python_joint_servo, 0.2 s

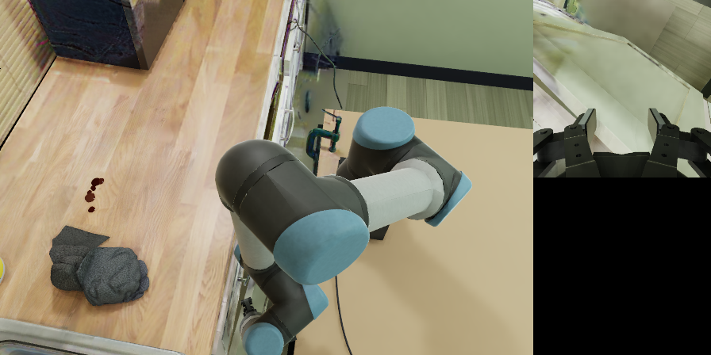R joints -133 -34 128 -172 -114 200, 232 302 -224, 17 -41 -90, -45 78 -44, 50. Camera 136 656 959, 9 -55 -83, -99 -16 0
arm.servo_j([-2.314, -0.585, 2.229, -3.010, -1.989, 3.498])
arm.gripper.move(0.050)

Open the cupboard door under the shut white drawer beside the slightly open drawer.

arm.servo_j([-2.320, -0.574, 2.244, -3.041, -1.980, 3.467])
